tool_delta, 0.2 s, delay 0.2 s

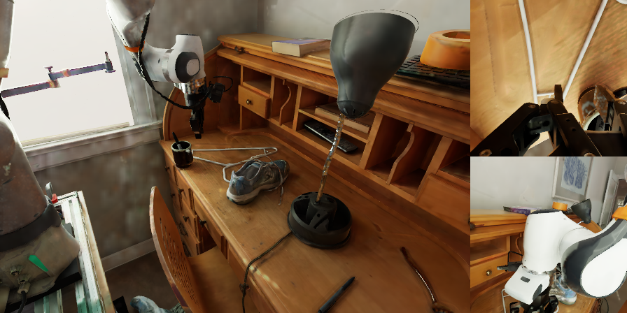R -137 433 864, 2 100 3, -7 3 -100, 34. Camera 547, 0 53 85, 100 0 0

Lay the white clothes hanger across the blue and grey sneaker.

R529458531497497490501
